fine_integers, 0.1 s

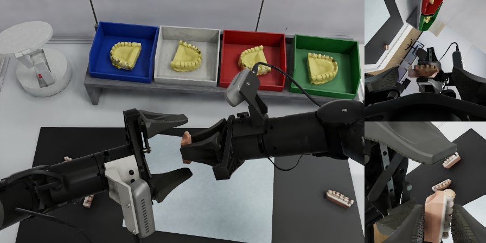R 252 -13 226, 10 90 -43, 80 -33 -51, 21. L 250 2 228, 35 -92 -17, 56 6 83, 93. Camera 1 -1 770, 48 0 -88, -2 -100 -1
25199,-1268,22635,-18941,-8748,-6753,2141,24960,239,22769,15536,7889,-1496,9263

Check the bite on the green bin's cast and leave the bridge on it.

25174,-1250,22660,-18904,-8719,-6757,732,24848,-110,22725,15467,8036,-1686,6034
